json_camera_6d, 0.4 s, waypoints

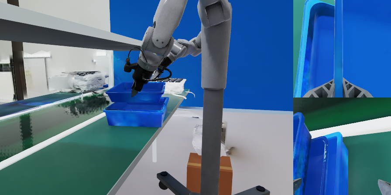R 21 -119 1290, -66 73 -18, 13 35 93, 73. L -51 -10 901, -36 72 60, 9 -61 79, 5. Camera 269, -1 -99 -17
{"right": {"position": [0.021, -0.119, 1.290], "rotation": [-0.742, -0.587, 0.324, 0.129, 0.349, 0.928], "gripper": 0.073}, "left": {"position": [-0.051, -0.010, 0.901], "rotation": [-0.926, -0.344, -0.155, 0.094, -0.608, 0.789], "gripper": 0.005}}

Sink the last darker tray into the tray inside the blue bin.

{"right": {"position": [0.019, -0.117, 1.287], "rotation": [-0.748, -0.577, 0.328, 0.134, 0.352, 0.926], "gripper": 0.074}, "left": {"position": [-0.052, -0.009, 0.893], "rotation": [-0.925, -0.348, -0.149, 0.102, -0.609, 0.786], "gripper": 0.000}}
